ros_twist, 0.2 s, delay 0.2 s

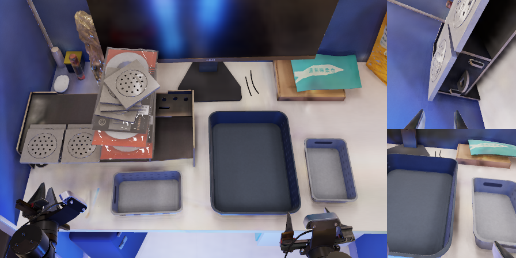R 244 -299 123, 96 -4 -26, -3 -100 6, 88. L 372 333 137, 98 11 -17, -11 -37 -92, 26. Camera -7 3 1005, 51 -5 -86, -11 -99 0

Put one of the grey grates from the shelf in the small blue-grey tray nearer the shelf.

right_twist: {linear: {x: 0.000, y: 0.000, z: 0.000}, angular: {x: 0.00, y: 0.00, z: 0.00}}
right_gripper: {position: 0.088}
left_twist: {linear: {x: 0.043, y: 0.014, z: 0.005}, angular: {x: 0.37, y: -0.01, z: 0.02}}
left_gripper: {position: 0.026}
